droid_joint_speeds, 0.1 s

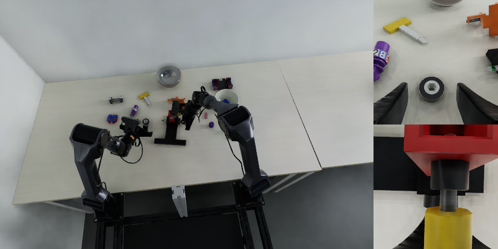R joints 27 126 -83 27 44 -75, 387 -54 27, 5 33 -94, 99 -16 0, 15. L joints -21 115 -28 2 -53 0, 384 161 48, 80 -31 -51, -37 -93 -1, 52. Camera -156 -33 998, 47 -3 -88, -9 -100 -1

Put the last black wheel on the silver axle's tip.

[0.00, 0.00, 0.00, 0.00, 0.00, 0.00, 1.00, 0.04, -0.02, 0.01, 0.04, 0.01, -0.01, 0.47]
